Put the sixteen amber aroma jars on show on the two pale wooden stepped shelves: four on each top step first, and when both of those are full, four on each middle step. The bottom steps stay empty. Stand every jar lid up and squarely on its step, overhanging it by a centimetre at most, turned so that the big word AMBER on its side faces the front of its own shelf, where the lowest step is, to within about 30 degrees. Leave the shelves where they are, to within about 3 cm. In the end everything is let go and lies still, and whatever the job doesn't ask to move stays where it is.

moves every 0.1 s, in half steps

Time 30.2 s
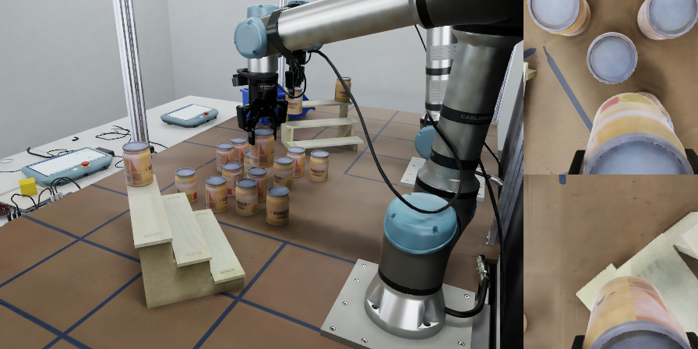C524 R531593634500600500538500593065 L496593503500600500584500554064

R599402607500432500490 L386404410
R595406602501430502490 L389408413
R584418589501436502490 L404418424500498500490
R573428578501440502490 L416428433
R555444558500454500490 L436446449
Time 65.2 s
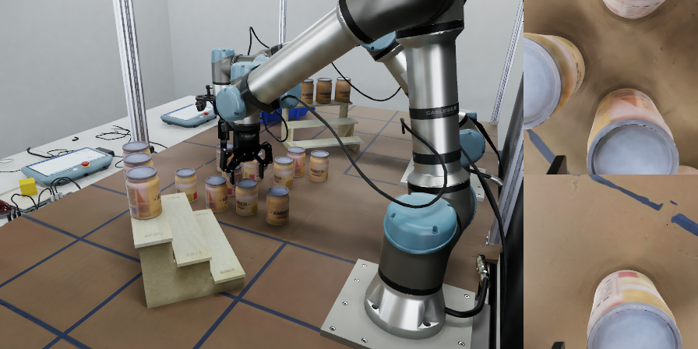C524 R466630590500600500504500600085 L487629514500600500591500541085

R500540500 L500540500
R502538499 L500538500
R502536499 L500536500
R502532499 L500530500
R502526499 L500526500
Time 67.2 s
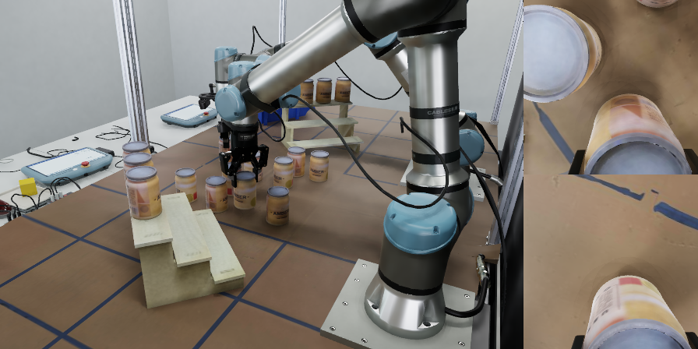C524 R469628594500600500513500599065 L485627509500600500586500552064

R565424578500550500490 L464428400500436500490
R571422585500552500490 L463426392500434500490
R575420590500554500490 L461424387500432500490
R578418591500554500490 L460422385500432500490
R579418593500554500490 L459422383500430500490
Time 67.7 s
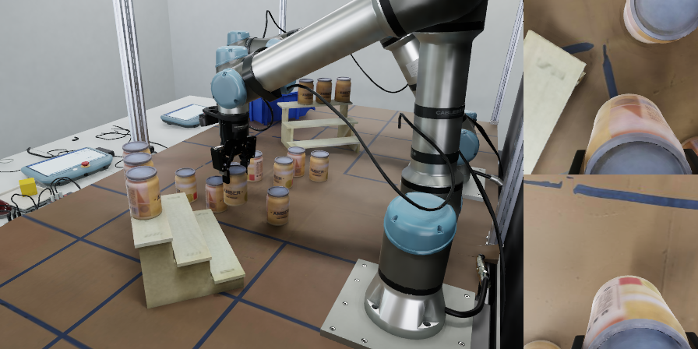C524 R479616606500600500539500592065 L479616493500600499563500577064

R579418593500554500490 L459420383500430500490
R578418591500554500490 L459420383500430500490
R578418591500554500490 L459420383500430500490
R578418591500554500490 L457420384502430499490
R578418591500554500490 L457420384502430499490
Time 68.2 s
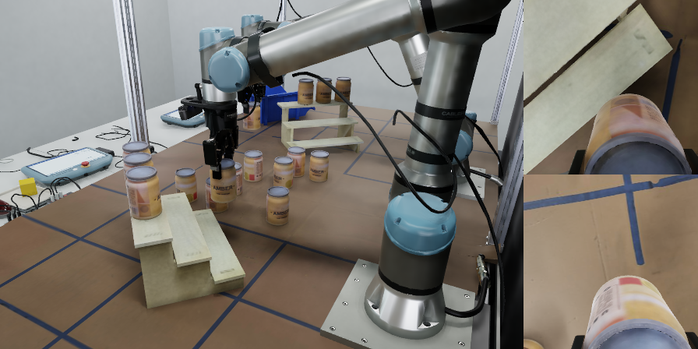C524 R490604620500600500563500578065 L473604476500600499532500595064

R579418593500554500490 L457420384503430501490
R581418592500554500490 L457418384501430502490
R581418592500554500490 L459418383500430500490
R580418590500556500490 L459418383500430500490
R578418591500556500490 L459420383500430500490
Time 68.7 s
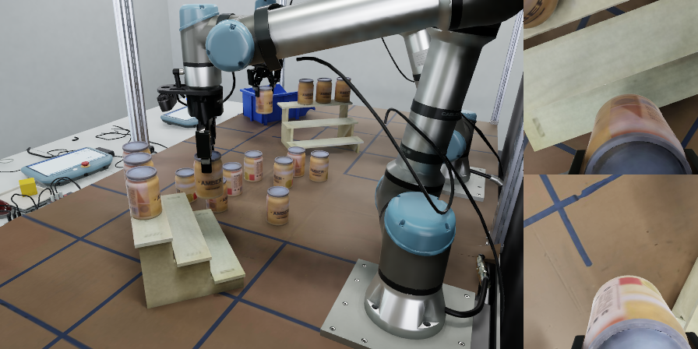C524 R502593633500600500582500557065 L467592458500600500496500600064

R576416591500556500490 L457420384500430500490
R576416591500554500490 L457420384500430500490
R579416593500554500490 L457420384500430500490
R579416593500554500490 L457418382500430500490
R575418590500554500490 L459422387500432500490
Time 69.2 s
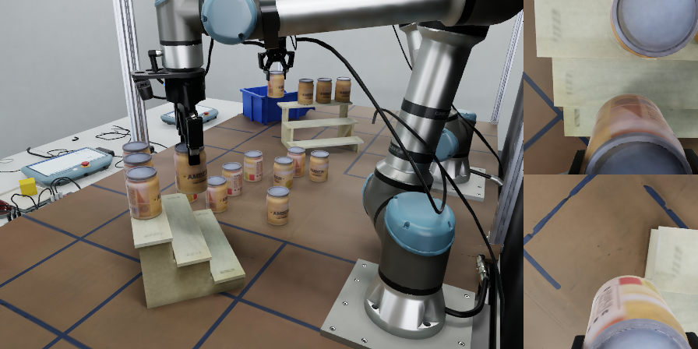C524 R513581647500600500595500532065 L460580441501600500461501592064

R571420585500554500490 L462424390501432502490
R564430575500550500490 L467434404501436502490
R556438565500546500490 L470444417501440502490
R543452548500536500490 L477456438500452500490
R533464537500528500490 L483468453500462500490
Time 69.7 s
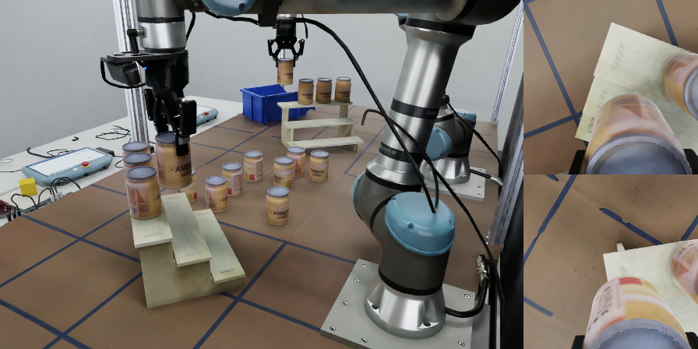C524 R522571658500600499600500508065 L456571427500600500434500575064

R521476522501520502490 L487480471502476499490
R514484514501512502490 L491490482500486500490
R507490508501506502490 L495496491500492500490
R506492504 L496498495
R503494503
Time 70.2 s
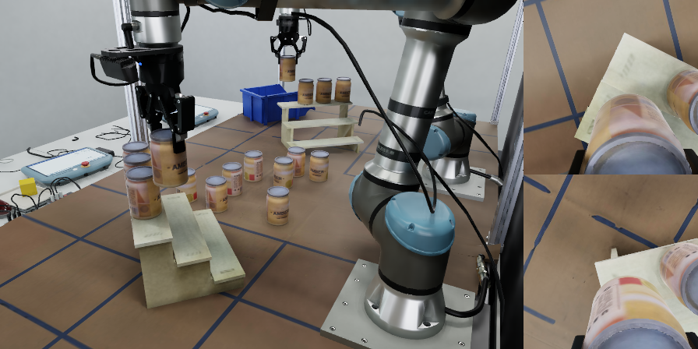C524 R524569660500600500600500502065 L454569424500600500428500570064

R503496501
R503496501
R503496501
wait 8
R500512500499506498490 L497510499500494500490
R500520500499510498490 L492520496500488500490
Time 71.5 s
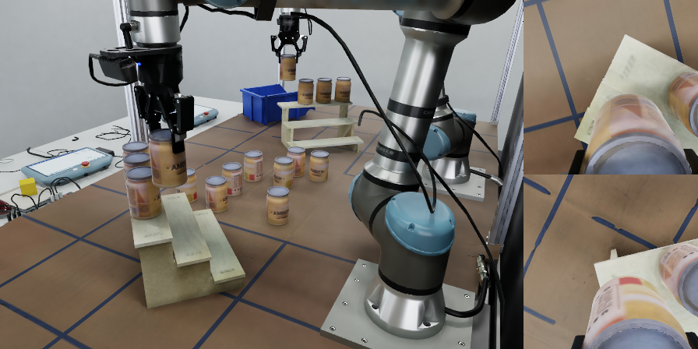C524 R524569660500600500600500501065 L454569424500600500427500569064

R500530500499520498490 L487528494500474500490
R498538501500526500490 L482536492502464499490
R498542501500532500490 L481538490502456499490
R498544501500534500490 L479540490502450499490
R498542501500536500490 L479540490500448500490
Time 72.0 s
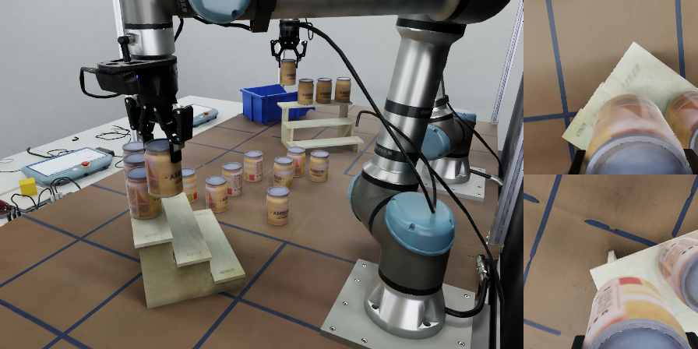C524 R524574660500600500599500487065 L452574423500600500416500554064

R498542501500538500490 L479540490500446500490
R498542501500538500490 L479542490500446500490
R498542501500538500490 L479542489500446500490
R498542501500538500490 L479542489500444500490
R498544501500538500490 L479542489500444500490
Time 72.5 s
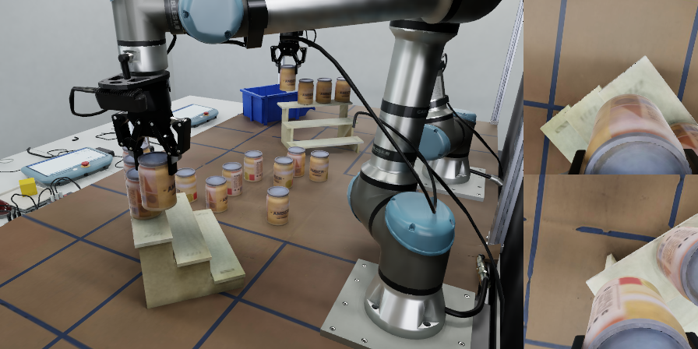C524 R524579660500600500595500468065 L449580421500600500404500529064

R498544501500536500490 L481540490500448500490
R498544501500534500490 L481540490500454500490
R498544501500526500490 L481540490500464500490
R498544501499520498490 L479542489500472500490
R498544501499514498490 L481542490500482500490
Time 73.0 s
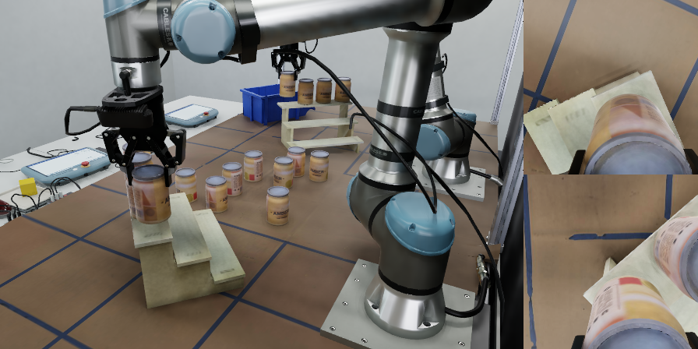C524 R524585660500600500589500454065 L446585420500600500400500507064

R498544501499508498490 L481542490500488500490
R500540500 L486540492500494500490
R499538498 L492536495
R499532498 L495530498
R497526499 L497524499
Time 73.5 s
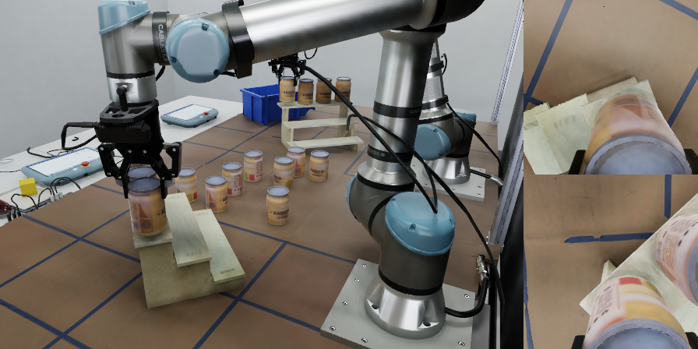C524 R525590660500600500587500451065 L444591419500600500400500503064

R497520499 L497518499
R498516501 L500512500
R498512501500500500514 L500508500500500500514
R498510501500500500510 L500506500500500500510
R498508501500500500510 L500504500500500500510
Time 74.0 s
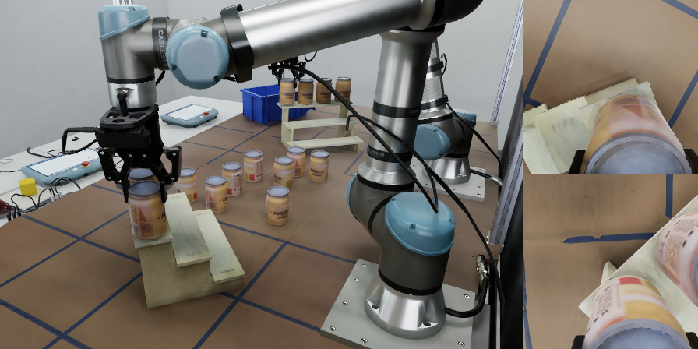C524 R524592660500600500587500451067 L444592419500600500400500503065

R498506501500500500510 L500502500500500500510
R500496500500500500506 L500494500500500500507
R500486500 L500484500
R499462498 L501462502
R499440498 L499440504
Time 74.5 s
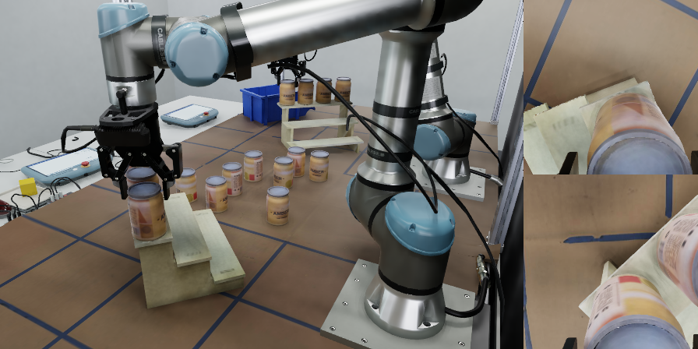C524 R524591660500600500587500451074 L444591419500600500400500503074

R500420494 L500420528
R502406489 L500408551
R504400482500498500500 L499404585
R504398477 L498402611
R506398475500496500500 L498402628500508500500
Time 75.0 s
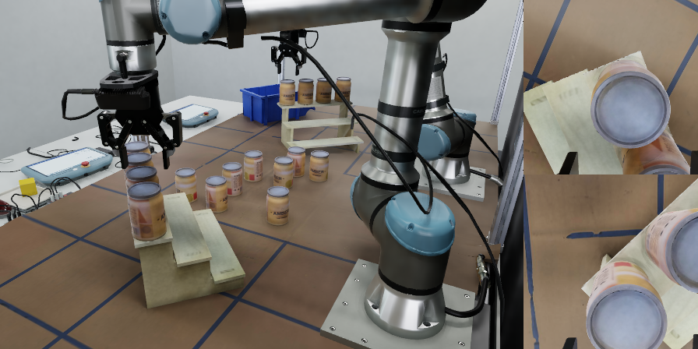C524 R525579659500600499588499452074 L443578427500600500400500503074

R507398472 L498404639500516500500
R507402472500494500500 L498408639500532500504
R507406472 L497412637500546500500
R506418475501494502509 L498424622500552500509
R504428477501494502509 L499434607500554500509
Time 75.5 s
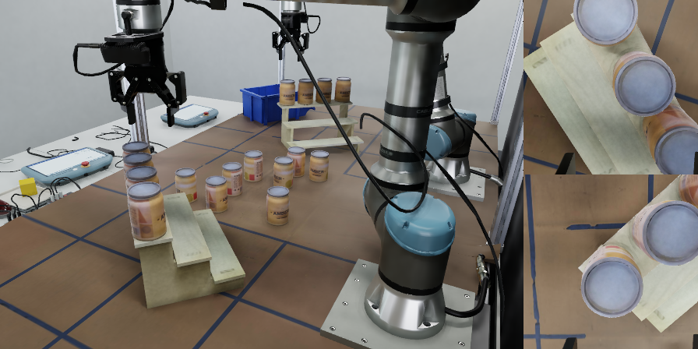C524 R526565655500600499589499454074 L443564447500600500402500519078

R504444482503496501513 L500452581500546500510
R502458487502496499513 L500464559500536500509
R501472491502498499505 L501478538500524500505
R502482495 L500488523500514500500
R501488496 L500494513500508500500
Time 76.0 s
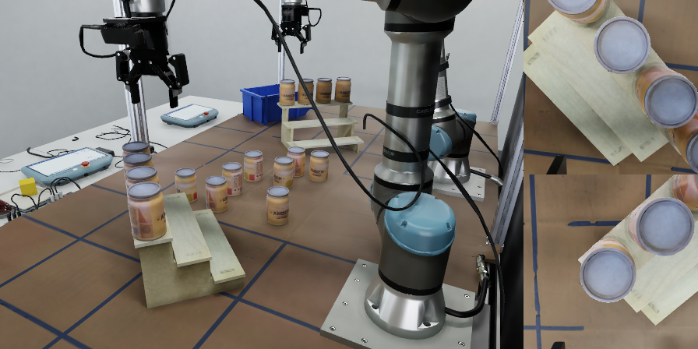C524 R526560653500600500589500455088 L442559455500600500407500536087

R501492497 L500498506
R501494497 L501498504
R501494497
R499494498
R499494498
R499494498
R500494500
R502496499
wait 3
L490514519500504500500
L465554568500512500500
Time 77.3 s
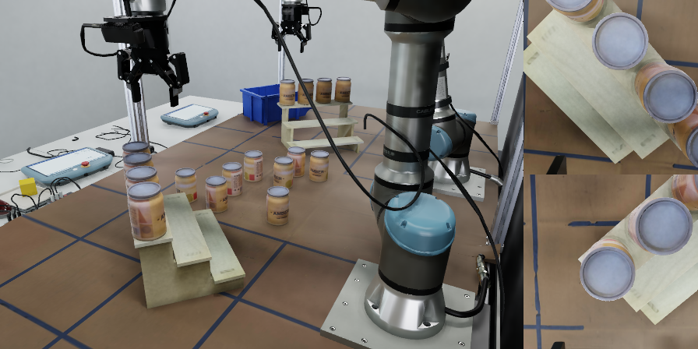C524 R526559653500600500589500455088 L442559457500600500407500538087

L437614647500524500500
L422684735500538500500
L436664709500532500500
L457626663500524500500
L475664705500530500500
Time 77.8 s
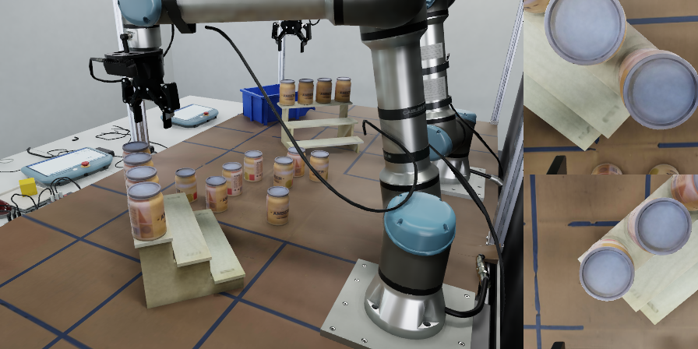C524 R526559653500600500589500455088 L433579482500600500414500551087

L485626657500522500500
L504686726500532500500
L508650680500526500500
L532692722500532500500
L532648669500524500500
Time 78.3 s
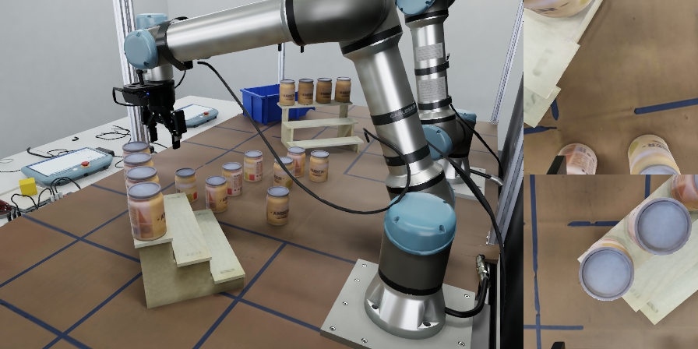C524 R526559653500600500589500455087 L433603511500600500422500563087

L549664680500526500500
L549640652500522500500
L539606613500516500500
L527570573500510500500
L514538539
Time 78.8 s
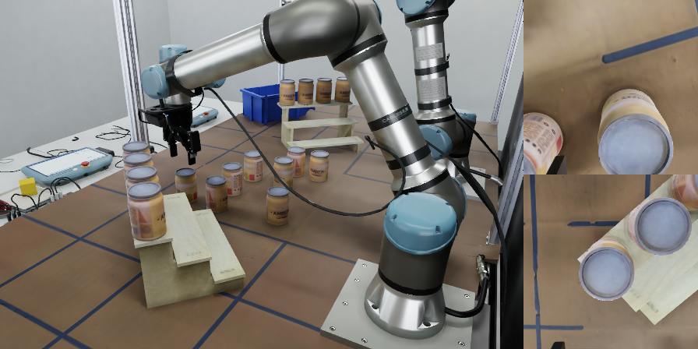C524 R526559653500600500589500455088 L439621532501600500429501571087

L507520519
L503510508
L501504504
hold
R485514482
R453556434
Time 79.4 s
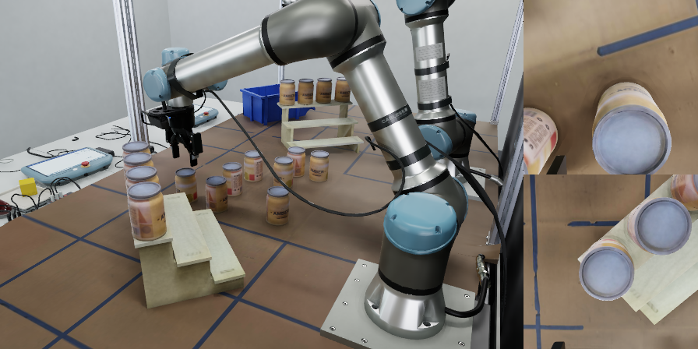C524 R526559652500600500589500455087 L440623533501600500430500571087

R414616357
R384682264
R401660287
R431622334
R439652282
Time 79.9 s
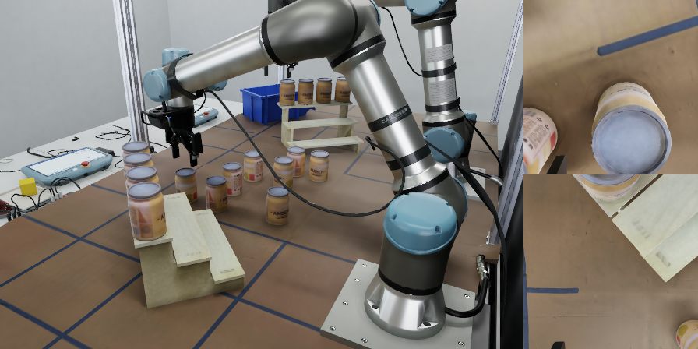C524 R512579627500600500589500455087 L440623534500600500430500571087

R460616332
R469668245
R483634296
R506670232
R514630293
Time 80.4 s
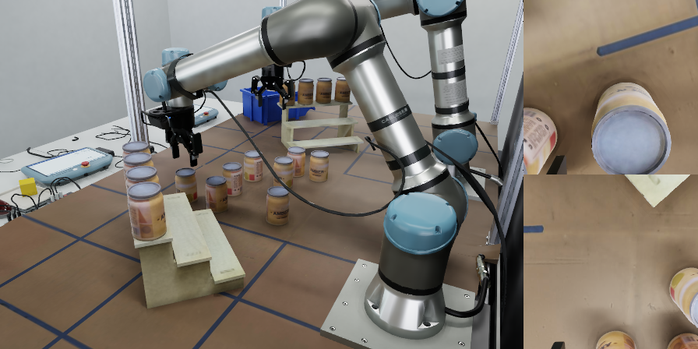C524 R507601594500600500589500455087 L440623534500600500430500571087

R538648256
R536610319
R552614311
R551594343
R541568385
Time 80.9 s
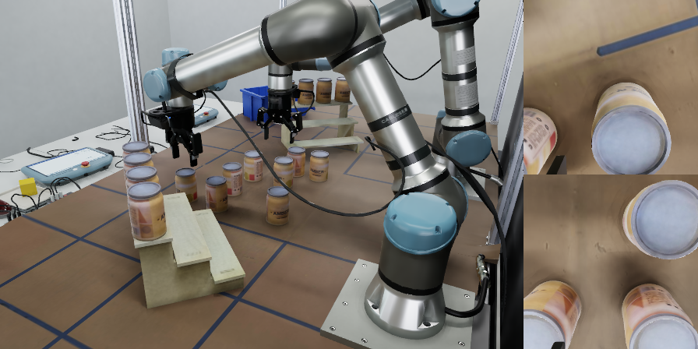C524 R513619565501600500589500455087 L440623534500600500430500571087

R530544425
R517524460
R510512479
R505504490
R502502495
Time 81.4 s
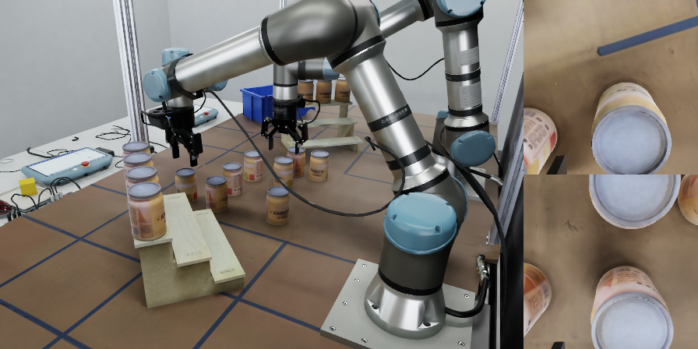C524 R516623558501600500589500455087 L440623533500600500430500571087

hold
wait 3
R498506501 L500510500
R498516501 L500518500
R498524501 L498526501
R500532500 L498534501
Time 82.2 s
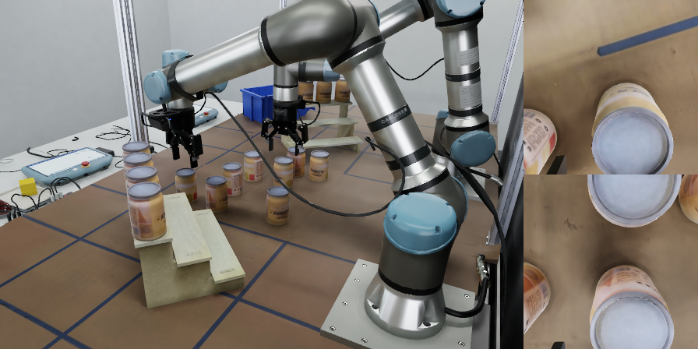C524 R516624557500600500589500455087 L440624533501600500430501571087

R500536500 L498536501
R500538500 L498538501
R500538500500500500495 L498538501500500500495
R500540500500500500495 L499538498500500500495
R500540500500500500494 L499538498500500500494
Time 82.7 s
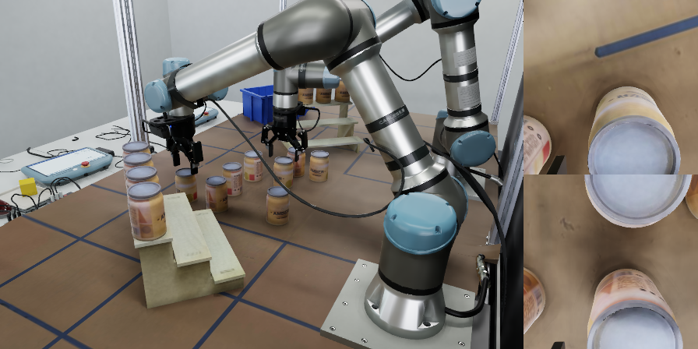C524 R516630557500600500589500455085 L440630533501600500430501571085

R500540500 L499538498
R500538500 L498536501
R500536500 L498534501
R500530500 L498530501
R501526502 L498524501
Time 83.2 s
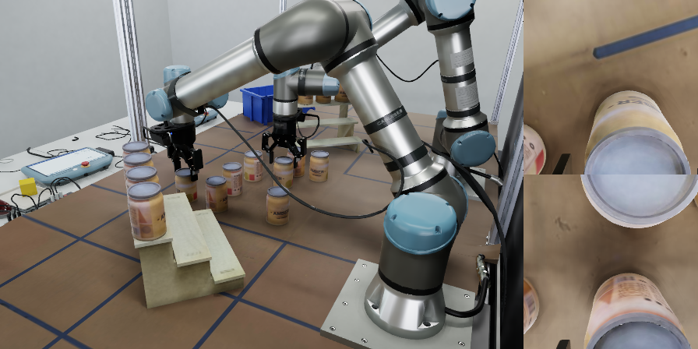C524 R516635557500600500589500455082 L440635533501600500430501571081

R501516502 L498516501
R501508502 L497508499
R501500502500500500460 L499500498501500502460
R500496500500500500460 L499494498501500502460
R500492500500500500460 L499492498501500502460
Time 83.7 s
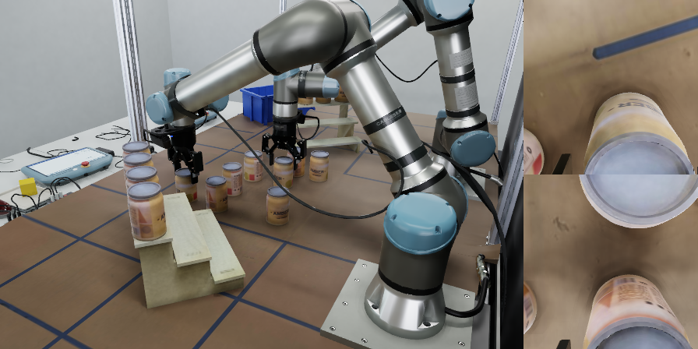C524 R516636557500600500589500455073 L440636533501600500430501571074

R500490500 L498486501
R500486500500500500460 L498482501500500500460
R500484500500500500460 L498482501500500500460
R498482501500500500460 L498478501500500500460
R498480501 L496478501501500502460
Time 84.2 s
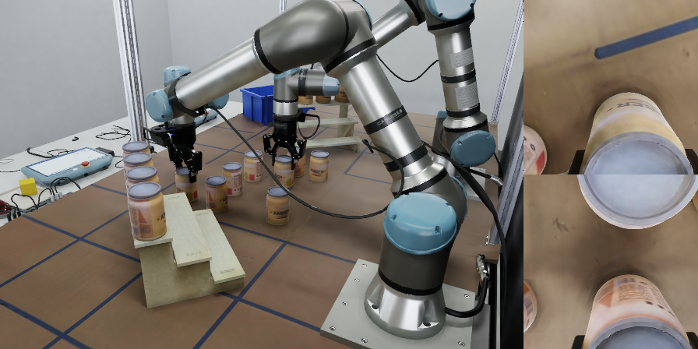C524 R516634557500600500589500455065 L440635533501600500430501571064

R498474501500496500490 L496470501501508502490
R498466501500492500490 L496464501501516502490
R498454501500484500490 L498452501501532502490
R498444501500478500490 L498442501500546500490
R498434501500472500490 L498430501500556500490
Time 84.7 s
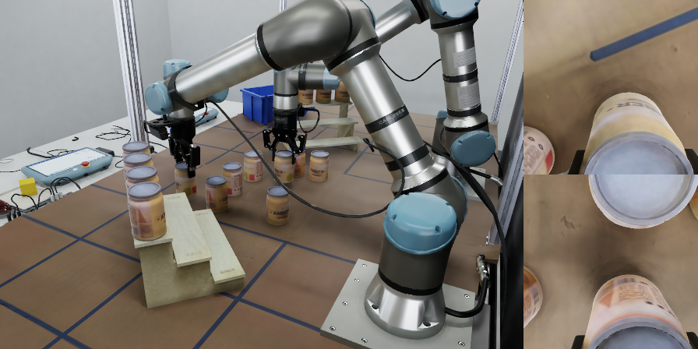C524 R516629557500600500592500460065 L440630533500600499438501579064

R498426501500470500490 L498422501500562500490
R498422501498468501490 L498418501500566500490
R498418501498466501490 L498416501501566502490
R503418508498466501490 L498416494503568501490
R507420514500466500490 L499416485503568501490
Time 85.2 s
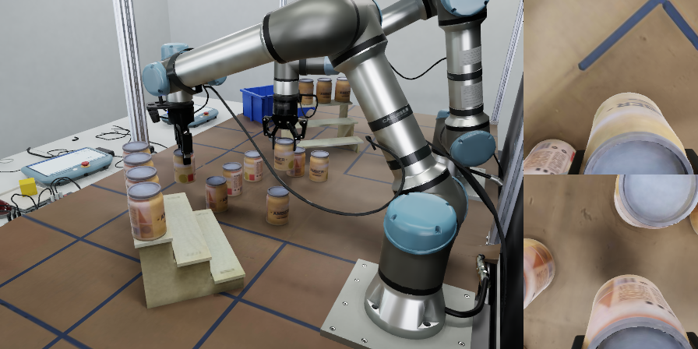C524 R516618557500600500597500476065 L440619533500600499468501595064

R518426525500466500490 L500424470503568501490
R524434536500466500490 L499430458500568500490
R532440546500468500490 L500438447500568500490
R536446551500468500490 L501444440500568500490
R537450555500468500490 L502450435500568500490
